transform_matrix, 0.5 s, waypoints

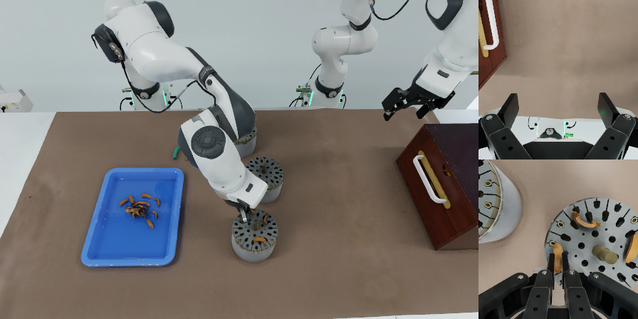R 666 -13 112, -4 27 -96, 99 14 0, 10. L 518 393 330, -14 0 -99, 4 -100 0, 88. Camera 1037 -77 865, -59 5 -80, 5 100 3
right matrix: -0.130 0.991 -0.037 0.666 0.953 0.135 0.273 -0.013 0.275 0.000 -0.961 0.112; gripper: 0.010
left matrix: 0.989 0.040 -0.144 0.518 0.040 -0.999 -0.002 0.393 -0.144 -0.004 -0.990 0.330; gripper: 0.088

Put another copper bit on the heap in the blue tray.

right matrix: -0.131 0.991 -0.038 0.664 0.953 0.136 0.271 -0.022 0.274 0.000 -0.962 0.166; gripper: 0.000
